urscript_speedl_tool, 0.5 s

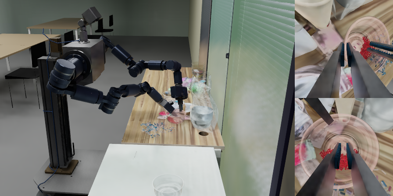R 181 796 1860, 62 74 27, 41 0 -91, 12. L 232 789 1925, 9 89 -44, -58 -32 -75, 5. Camera 854, 0 34 94, 100 0 0

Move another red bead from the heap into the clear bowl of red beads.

speedl(in_tool([-0.001, 0.011, -0.049, 0.00, 0.00, 0.00]), a=5) # right
rq_move(223) # right
speedl(in_tool([0.000, 0.000, 0.000, 0.00, 0.00, 0.00]), a=5) # left
rq_move(253) # left
